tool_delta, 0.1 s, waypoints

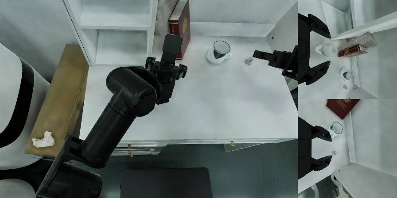R 523 553 463, 12 68 73, 99 -1 -16, 61. L 109 552 407, 20 59 78, 97 -1 -25, 92. Camera 719, 6 91 40, 100 -6 0

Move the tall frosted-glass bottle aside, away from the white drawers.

R500500500500500500501 L498500503500500500500
